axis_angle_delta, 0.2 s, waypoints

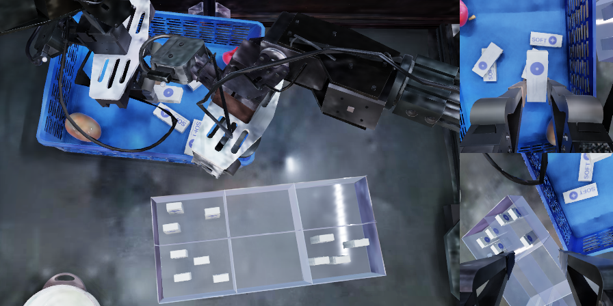R 142 -13 169, -20 24 -95, 81 -50 -30, 44. L 251 82 115, -15 -22 -96, -98 19 11, 19. Camera 1 0 729, 24 -4 -97, -1 -100 4

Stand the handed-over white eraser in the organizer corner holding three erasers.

right position: 5.6 -5.5 3.0; rotation: 0.07 0.52 -0.85 25.2; gripper: 4.8
left position: 0.8 -7.0 3.6; rotation: -0.58 0.59 0.57 23.5; gripper: 0.0
